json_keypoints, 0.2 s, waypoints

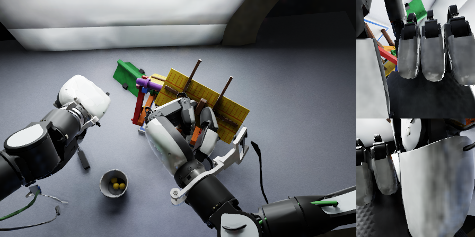R 404 -14 232, 76 -39 -53, -52 -84 -13, 11, tips 23 91 78, 27 58 83, 23 74 8, 40 72 -2, 58 70 -13. L 426 251 129, -11 4 -99, 94 -32 -12, 20, tips 34 -96 69, 36 -54 75, 15 -76 6, 30 -74 -6, 46 -72 -18. Camera 166 40 744, 40 -2 -92, -6 -100 0
{"right": {"points": [313.3, 32.7, 294.7, 412.3, -0.5, 233.6, 396.2, -26.6, 229.5], "thumb": [22.9, 91.4, 78.3], "index": [27.3, 57.5, 83.2], "middle": [23.1, 74.4, 8.0], "ring": [40.5, 72.0, -2.3], "little": [57.7, 69.7, -13.0]}, "left": {"points": [439.3, 246.1, 248.5, 444.7, 244.1, 127.0, 406.7, 257.0, 131.8], "thumb": [34.4, -95.5, 68.9], "index": [35.8, -53.9, 75.1], "middle": [15.0, -75.9, 5.8], "ring": [30.1, -74.2, -5.6], "little": [45.5, -72.4, -17.9]}}

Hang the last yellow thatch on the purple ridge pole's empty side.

{"right": {"points": [302.5, 64.2, 261.2, 401.3, 27.7, 202.7, 391.9, 10.1, 201.3], "thumb": [22.9, 91.5, 78.4]}, "left": {"points": [439.2, 246.3, 248.5, 447.6, 243.4, 126.6, 403.8, 258.2, 132.2], "thumb": [34.4, -94.7, 68.7], "index": [35.8, -54.0, 75.0], "middle": [14.9, -75.9, 5.7]}}
